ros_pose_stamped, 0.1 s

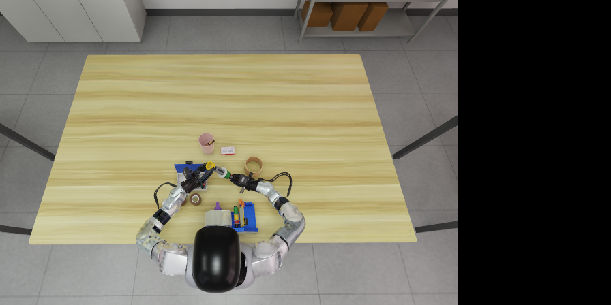R 336 -46 78, 41 83 -39, -91 36 -19, 20. L 340 49 214, 61 -75 27, 78 49 -40, 34. Camera 14 -26 1101, 40 0 -92, 0 -100 0
right_pose: {position: {x: 0.3355, y: -0.0465, z: 0.0780}, orientation: {x: -0.512, y: 0.658, z: 0.242, w: 0.496}}
right_gripper: {position: 0.0197}
left_pose: {position: {x: 0.3400, y: 0.0491, z: 0.2136}, orientation: {x: 0.137, y: 0.588, z: -0.487, w: 0.631}}
left_gripper: {position: 0.0342}

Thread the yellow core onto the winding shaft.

right_pose: {position: {x: 0.3355, y: -0.0462, z: 0.0781}, orientation: {x: -0.512, y: 0.658, z: 0.243, w: 0.496}}
right_gripper: {position: 0.0000}
left_pose: {position: {x: 0.3403, y: 0.0430, z: 0.2039}, orientation: {x: 0.144, y: 0.605, z: -0.479, w: 0.619}}
left_gripper: {position: 0.0273}
